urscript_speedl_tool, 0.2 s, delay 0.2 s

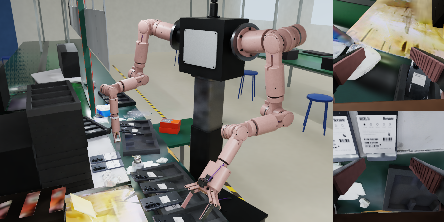R -286 775 1523, 1 100 0, -31 0 95, 80. L 82 657 799, -56 68 -48, -64 2 77, 81. Base. Camera 849, 0 34 94, 100 0 0

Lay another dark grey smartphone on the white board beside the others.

speedl(in_tool([-0.125, 0.228, -0.011, 0.07, 0.22, 0.20]), a=5) # right
rq_move(0) # right
speedl(in_tool([0.000, 0.000, 0.000, 0.00, 0.00, 0.00]), a=5) # left
rq_move(2) # left
set_base([0.000, 0.000, 0.00])
